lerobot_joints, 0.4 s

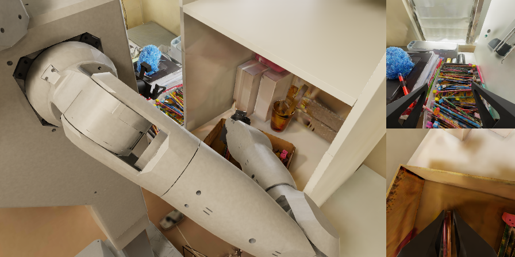R joints -32 -56 68 111 -84 -40 -29, 480 -150 230, 36 30 -89, 47 -87 -10, 19. L joints -32 4 3 -126 3 26 0, 439 257 316, 93 2 -38, 1 -100 -3, 89. Camera -124 -527 1053, 48 48 -73, 70 -71 0
{"right_j1.pos": -32.4, "right_j2.pos": -56.2, "right_j3.pos": 68.1, "right_j4.pos": 110.5, "right_j5.pos": -84.3, "right_j6.pos": -40.3, "right_j7.pos": -29.4, "right_grip.pos": 21, "left_j1.pos": -31.9, "left_j2.pos": 4.2, "left_j3.pos": 3.4, "left_j4.pos": -125.8, "left_j5.pos": 3.3, "left_j6.pos": 26.3, "left_j7.pos": -0.3, "left_grip.pos": 99}

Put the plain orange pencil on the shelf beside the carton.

{"right_j1.pos": -34.1, "right_j2.pos": -56.0, "right_j3.pos": 70.7, "right_j4.pos": 109.3, "right_j5.pos": -84.3, "right_j6.pos": -38.8, "right_j7.pos": -28.5, "right_grip.pos": 23, "left_j1.pos": -31.9, "left_j2.pos": 4.2, "left_j3.pos": 3.4, "left_j4.pos": -125.8, "left_j5.pos": 3.3, "left_j6.pos": 26.3, "left_j7.pos": -0.3, "left_grip.pos": 99}
